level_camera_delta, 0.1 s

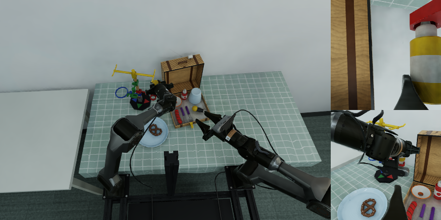R 140 719 371, -69 12 71, 72 8 69, 49. L -73 803 621, -35 42 83, -93 -7 -36, 34. Camera 981, -2 87 50, 100 2 0

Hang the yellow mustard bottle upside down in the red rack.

R499502500499500500501 L500505501500500500466
